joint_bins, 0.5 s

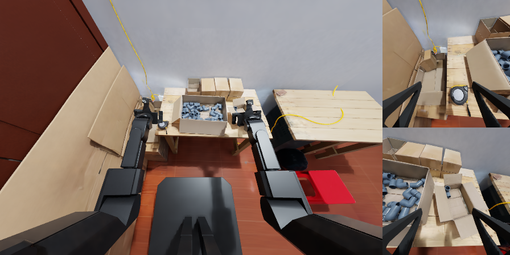R joints -5 10 0 -87 0 0 35, 603 -279 158, 84 -10 -54, 0 -98 18, 99. L joints 6 -8 0 87 1 -1 -36, 611 258 163, 84 6 -54, 0 -99 -12, 99. Torso joints 85. Base. Camera 217 24 670, 50 0 -87, 0 -100 0

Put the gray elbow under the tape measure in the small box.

128 128 128 128 128 128 128 252 128 128 128 128 128 128 128 253 128 148 130 128
